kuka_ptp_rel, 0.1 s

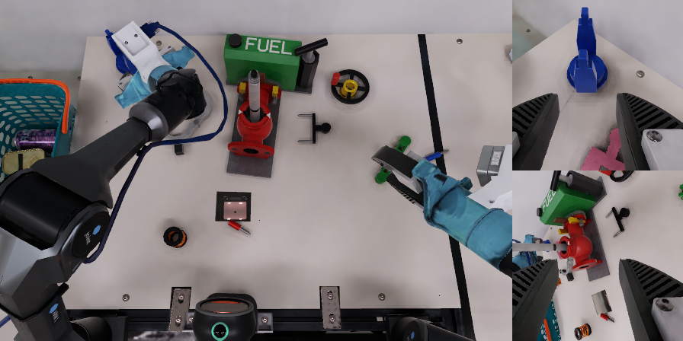R joints -22 51 -34 54 54 -6, 259 -210 198, 68 45 -59, -30 -57 -77, 53. L joints -28 124 -87 62 54 -105, 511 219 73, 60 50 -62, 65 -76 2, 51. Camera 106 -15 709, 28 1 -96, 0 -100 -1

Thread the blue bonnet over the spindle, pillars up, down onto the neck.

R: GRIP(53.1)
L: PTP_REL {A1 0.91, A2 0.97, A3 -0.43, A4 0.64, A5 -0.81, A6 -0.29}
L: GRIP(52.6)
